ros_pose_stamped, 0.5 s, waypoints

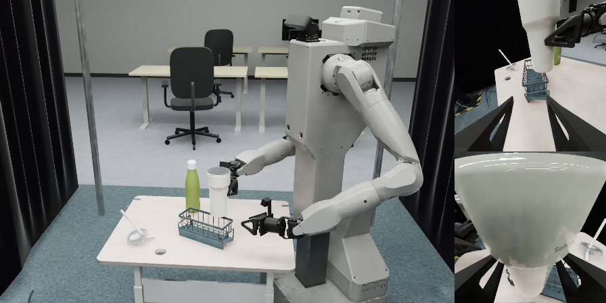R 505 50 213, 60 79 -11, 80 -60 0, 80. L 441 218 147, 61 -77 -16, -79 -59 -17, 58. Camera 1021 1658 1012, -30 -89 -34, -95 32 0
right_pose: {position: {x: 0.5053, y: 0.0503, z: 0.2126}, orientation: {x: -0.666, y: -0.331, z: -0.598, w: 0.299}}
right_gripper: {position: 0.0801}
left_pose: {position: {x: 0.4407, y: 0.2177, z: 0.1474}, orientation: {x: 0.655, y: -0.390, z: 0.606, w: 0.229}}
left_gripper: {position: 0.0577}

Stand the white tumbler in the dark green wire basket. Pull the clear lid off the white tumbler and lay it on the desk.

right_pose: {position: {x: 0.5180, y: 0.0732, z: 0.2167}, orientation: {x: -0.657, y: -0.323, z: -0.612, w: 0.299}}
right_gripper: {position: 0.0386}
left_pose: {position: {x: 0.4333, y: 0.2219, z: 0.1436}, orientation: {x: 0.657, y: -0.336, z: 0.621, w: 0.265}}
left_gripper: {position: 0.0583}
